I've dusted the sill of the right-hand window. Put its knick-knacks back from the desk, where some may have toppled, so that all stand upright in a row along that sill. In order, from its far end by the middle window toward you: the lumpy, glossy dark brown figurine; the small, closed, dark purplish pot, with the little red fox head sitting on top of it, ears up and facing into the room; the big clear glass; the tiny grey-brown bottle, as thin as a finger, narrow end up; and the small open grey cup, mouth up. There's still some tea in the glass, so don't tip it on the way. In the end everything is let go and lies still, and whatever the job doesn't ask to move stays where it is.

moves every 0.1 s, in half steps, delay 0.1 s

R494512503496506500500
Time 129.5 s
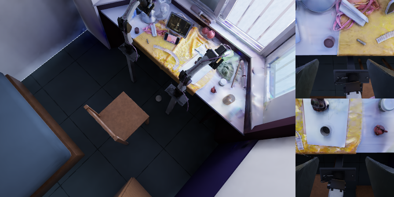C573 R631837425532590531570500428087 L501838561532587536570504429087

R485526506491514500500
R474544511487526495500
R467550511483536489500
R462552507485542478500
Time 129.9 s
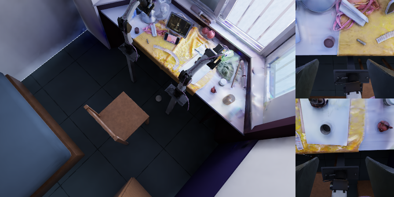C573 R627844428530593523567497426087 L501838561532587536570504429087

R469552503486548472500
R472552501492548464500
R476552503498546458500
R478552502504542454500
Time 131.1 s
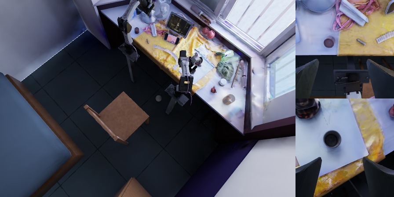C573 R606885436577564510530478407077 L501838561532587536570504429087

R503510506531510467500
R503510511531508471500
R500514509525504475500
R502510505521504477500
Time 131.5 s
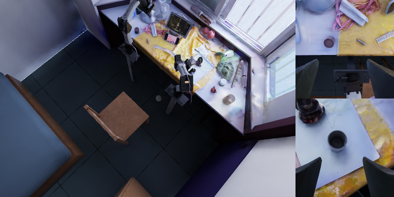C573 R605891437584551516526488404077 L501838561532587536570504429087

R502504505518504480500
R502502505516504484500
R502500508516502484500
R501500507515500485500
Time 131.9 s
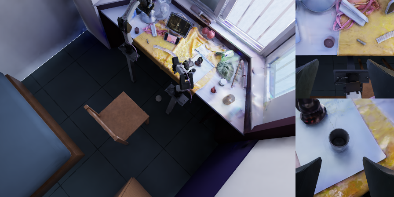C573 R604895438587545519525492403077 L501838561532587536570504429087

R502502505514500487500
R502502505512500486500
R503496504509500487500
R504490502507502490500
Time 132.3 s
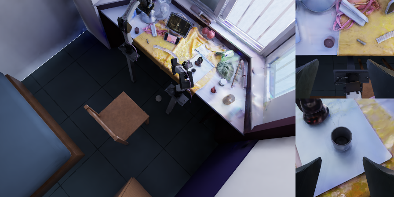C573 R603898438589541522525496403077 L501838561532587536570504429087

R504486505507502492500
R504486505507502492500
R504486505505500491500
R503486504505500491500
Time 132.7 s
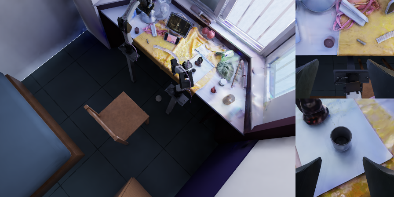C573 R603898438589540522525497403077 L501838561532587536570504429087

R503490504504500493500
R501492503
R501496503
hold
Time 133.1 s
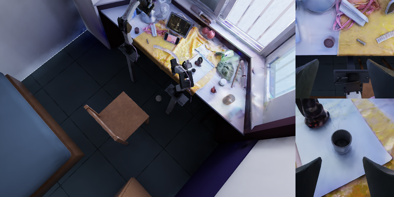C573 R604897438590536522525498403077 L501838561532587536570504429087

hold
hold
hold
R507506504
R514512508501500503500
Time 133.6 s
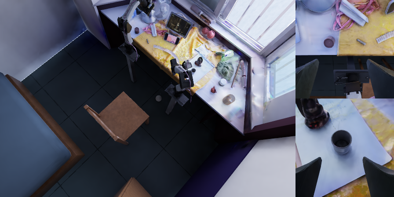C573 R604896439591536523525500403077 L501838561532587536570504429087

R533528502493500501500
R550542495486500501500
R555550491477498501500
R552556487468494501500
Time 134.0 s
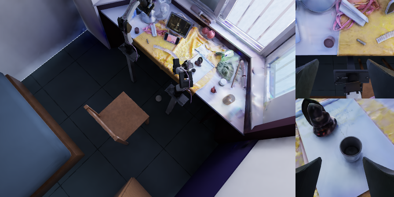C573 R609899444591533525522512403077 L501838561532587536570504429087

R541550488468490501500
R530544487470488502500
R516532488474490502500
R506524489478492502500
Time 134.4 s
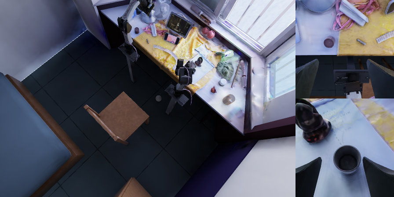C573 R616904444591534523522505403077 L501838561532587536570504429087

R502516492486494504480
R502512492491496504480
R501510494494496503489
R501510494495496504500
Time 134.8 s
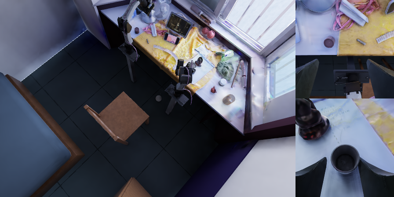C573 R616905444591535523524500403057 L501838561532587536570504429087

R502508496
hold
R500500500499498502460
R500498500500500500460
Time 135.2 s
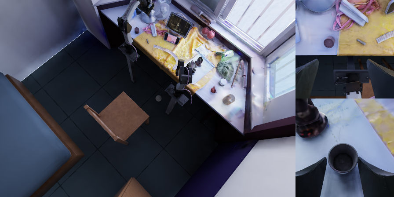C573 R616906443590537523526498403051 L501838561532587536570504429087

R500498500502500501460
R500498500502500501460
R500498500502500501460
R500486500
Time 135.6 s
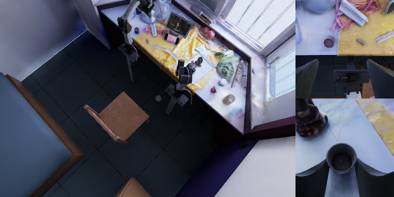C573 R616907443590537524526498403045 L501838561532587536570504429087

R500476500
R501450503
R502428508
R504406522511502497490
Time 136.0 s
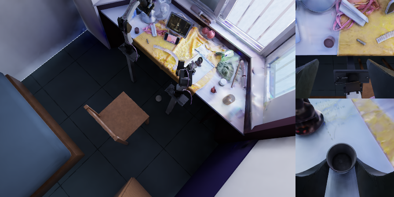C573 R616904439589539522527493404045 L501838561532587536570504429087

R503396531515502497490
R504414527513502498490
R503430524513502498490
R503454520511502497490
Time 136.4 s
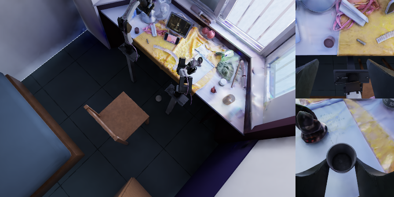C573 R616893440589539523527495404045 L501838561532587536570504429087

R504466518509502496490
R502472517508502498490
R504472518508502498490
R504472518508502498490
R504472518508502498490
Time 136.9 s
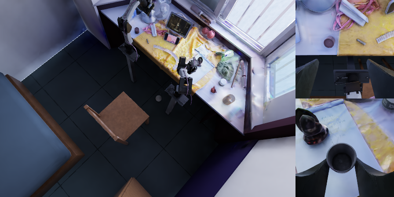C573 R616891441589539523527496404045 L501838561532587536570504429087

R502480513506502497490
R502488505
R502494501
R502496501
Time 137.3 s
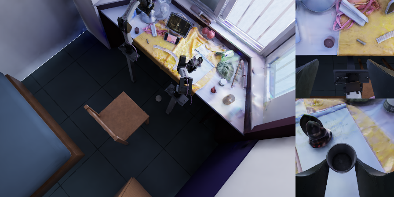C573 R616888443590537524526498404045 L501838561532587536570504429087

hold
hold
hold
hold
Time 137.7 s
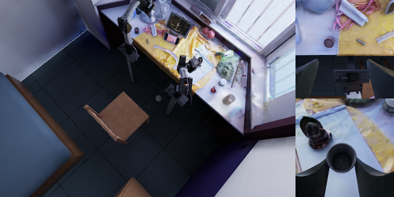C573 R616888443590537523526498403045 L501838561532587536570504429087

R510498490
R520496479500502500490
R537494456499504502490
R547500439494504503490
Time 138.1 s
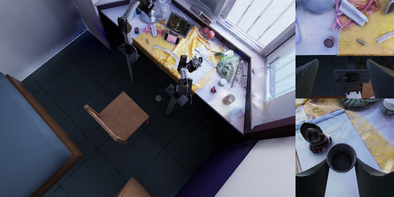C573 R619885442591535522523502403045 L501838561532587536570504429087

R549510431488502505490
R546516432485498506490
R544520435485496506490
R543520437487494507490
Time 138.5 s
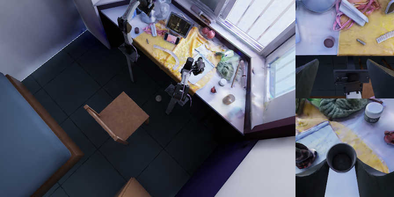C573 R629880431593533514514504401045 L501838561532587536570504429087

R543522441486492509490
R541522445486490509490
R541522449489488508490
R542522452491488509490
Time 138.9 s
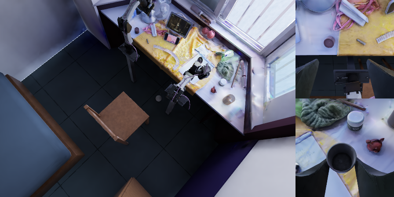C573 R640878419594533507506502400045 L501838561532587536570504429087

R541524454491488509490
R541522458493486510490
R543520462495486509490
R547512464496486507490
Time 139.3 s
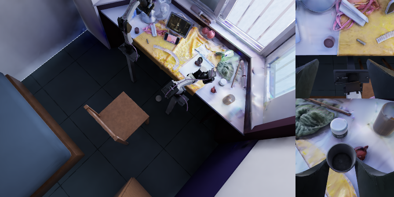C573 R649878407594535501501500400045 L501838561532587536570504429087

R549502468498486504490
R554490468499488502490
R557486467502488501490
R559486466502490501490
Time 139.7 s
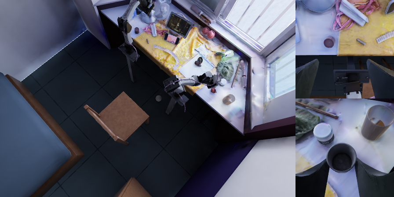C573 R657879396593538497497499400045 L501838561532587536570504429087

R560488464502490501490
R558488463501490498490
R559490462501490498490
R559490462501492498490
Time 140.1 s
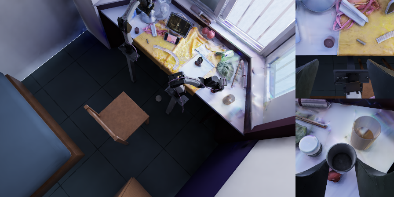C573 R667877386592538493493499400045 L501838561532587536570504429087

R560490460502492501490
R560490457503494499490
R560490455501494498490
R560492455501494498490
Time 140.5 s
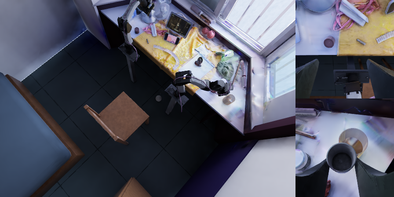C573 R677876376592539490489500401045 L501838561532587536570504429087

R560494455501494498490
R561492454501496498490
R562494452501496498490
R562494452501496498490
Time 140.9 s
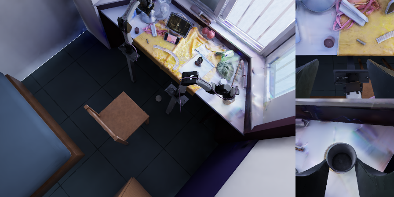C573 R688875366591538486485499401045 L501838561532587536570504429087

R561498451503496499490
R561500451503496499490
R561502451502496501490
R559506450501498503490
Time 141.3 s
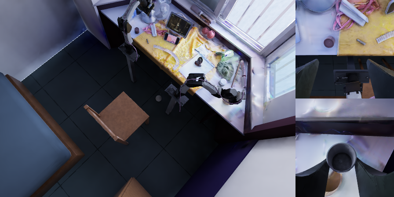C573 R698873355591537482481500402045 L501838561532587536570504429087

R559508450501498503490
R558508447502498501490
R558508447504498502490
R558510447504498502490
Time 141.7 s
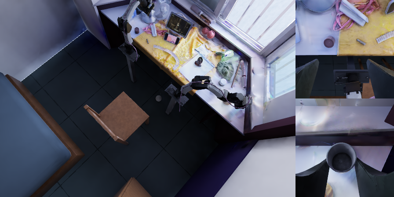C573 R709873345590537478476499403045 L501838561532587536570504429087

R560510448504498502490
R560514448504498502490
R562516449504498502490
R563518450504498502490
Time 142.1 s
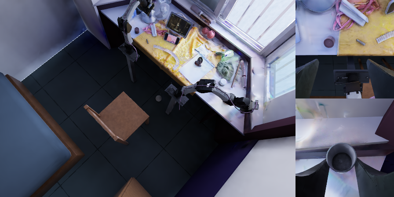C573 R719873335589537474472499404045 L501838561532587536570504429087

R567522456504498502490
R569526460
R571530461504498502490
R546528475
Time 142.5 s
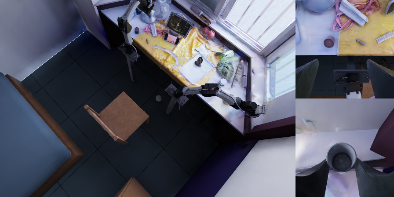C573 R731874326589537472470499405045 L501838561532587536570504429087

R540530481
R540528485
R544528485
R527532492
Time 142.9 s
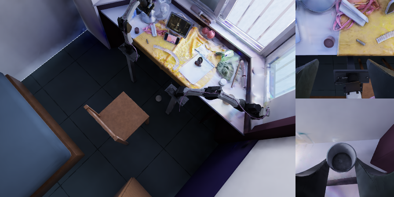C573 R739875323589537472470499405045 L501838561532587536570504429087

R516540495503496504490
R512540499
R510540499
R508542502504496502490
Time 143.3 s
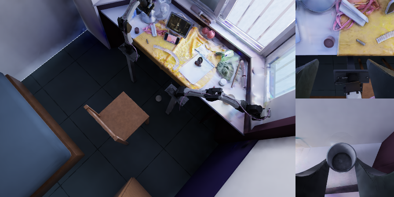C573 R742878322589537472470499405045 L501838561532587536570504429087

R506540501
R504538502
R501546503504496505490
R498558504505496507490
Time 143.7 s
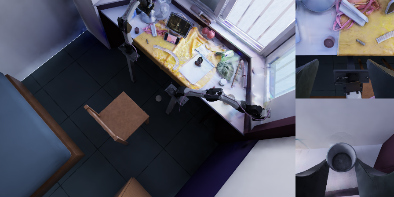C573 R743879321589535471470499405045 L501838561532587536570504429087

R497560505505496507490
R497556505505496507490
R496556507505496507490
R494556506506496510490
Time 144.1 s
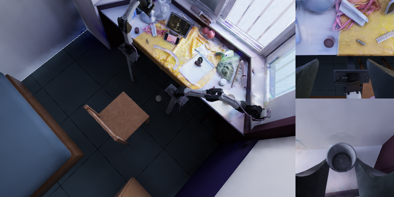C573 R743879321589534471470499405045 L501838561532587536570504429087

R494558506506496510490
R494556506506496510490
R494552506506496510490
R497536505503496506490
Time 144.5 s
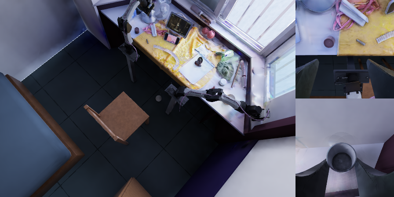C573 R743883321589536471470499405045 L501838561532587536570504429087

R498516504
R498512504
R498512504
R498512504
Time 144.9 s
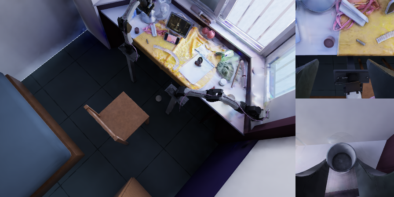C573 R743885321589537472470500405045 L501838561532587536570504429087

R498512504
R498512504
R498512504
R498512504501500503528
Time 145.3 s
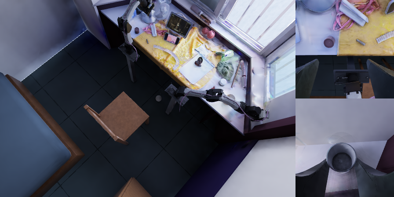C573 R743885321589537473471500404045 L501838561532587536570504429087

R498510504502500501528
R498508504502500501524
R503488499
R503488499
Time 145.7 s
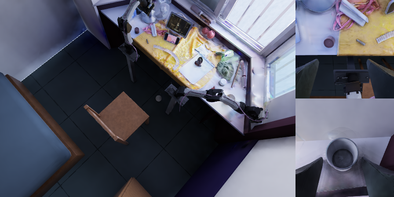C573 R742887322588539474472500404071 L501838561532587536570504429087

R501488498
R501488498
R490480501
R479472505
R455456512
R437440516
R432426516
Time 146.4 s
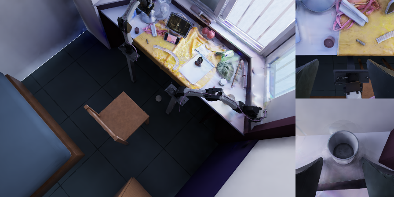C573 R738887323588540474472500404072 L501838561532587536570504429087

R433412518497500494500
R434400521495500488500
R435386524494500485500
R437384532493498483500
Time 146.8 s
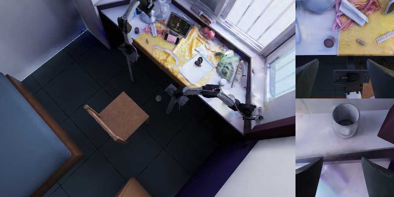C573 R725886328585545475471501404072 L501838561532587536570504429087

R440392540492496482500
R442408548493496483500
R443420555494494485500
R444424561494494485500
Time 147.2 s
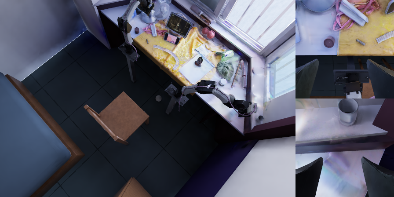C573 R713878333587543474471501404072 L501838561532587536570504429087

R448424567494492485500
R449424570493492483500
R447428569493492483500
R446434566494492485500
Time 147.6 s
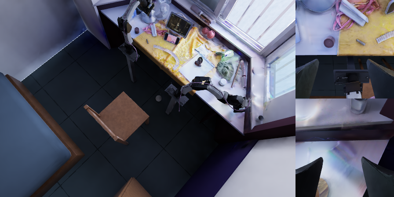C573 R703875343588542478475501403072 L501838561532587536570504429087

R448438567494490485500
R448440567495490484500
R449442568495490484500
R449446568495490484500
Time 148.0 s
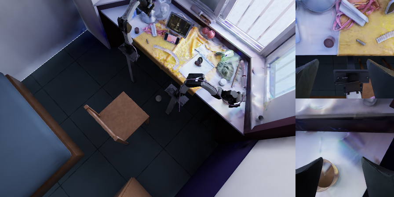C573 R693873354590540483481501402072 L501838561532587536570504429087

R451448569495488484500
R449452568496488486500
R449454568496488486500
R449456570496486486500
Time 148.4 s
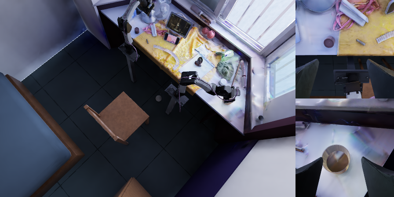C573 R685870365592538489488501401072 L501838561532587536570504429087

R449464570498488487500
R449470570497486489500 L494512499499502497500
R447474569497486489500 L489522499
R449476565497486489500 L484528496498506495500
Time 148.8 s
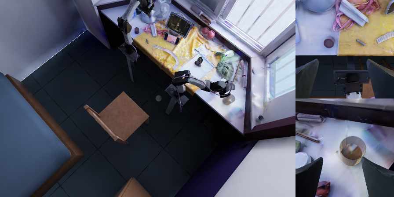C573 R676869378594535498498501400072 L501839561532588536570504429087

R449476565499484490500 L477534492500508491500
R448478567499482490500 L473540490501510489500
R450478566499482488500 L473544487499512488500
R451480569499480488500 L474546488499512488493
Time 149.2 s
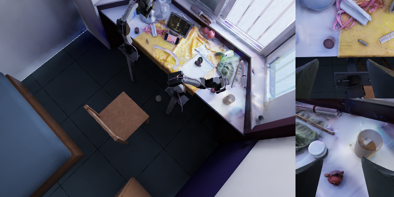C573 R668869389594533509509501400072 L496846561535587535570501428087

R451484569500480491500 L476550489500514487493
R450486566500480491500 L477548488501514485500
R452486567500478491500 L477548488503514486500
R452488567501478489500 L480546487504512484500
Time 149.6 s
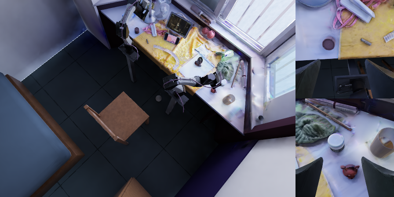C573 R659870402592531522523501403072 L491856560540585534568497427080

R454490568500478491500 L480546487506512485500
R454492568500476491500 L481548490507510483500
R455492567503476490500 L481548490509510484500
R455496567503476490500 L481548490509510484500
